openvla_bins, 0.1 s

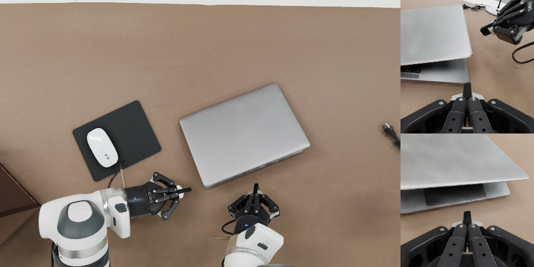R 148 146 805, 25 -59 77, 93 -9 -36, 0. L -38 153 820, 90 -12 42, 27 91 -32, 0. Camera 879, 1 -11 -99

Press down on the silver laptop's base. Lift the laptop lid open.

128 128 128 128 128 128 0 128 128 128 128 128 128 0
